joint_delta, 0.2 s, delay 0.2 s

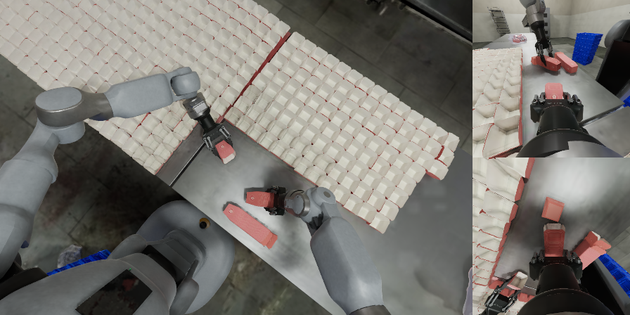R joints 26 53 -101 88 -151 -2 48, 411 -148 36, -18 29 -94, -85 -52 1, 54. L joints 14 -53 51 -52 -36 -21 73, 456 72 37, -27 -79 -56, -95 32 0, 54. Camera 355 -54 975, 12 9 -99, 61 -79 0

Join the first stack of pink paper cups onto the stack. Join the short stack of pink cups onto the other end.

R625378464595526526547489 L442460521367733382366489
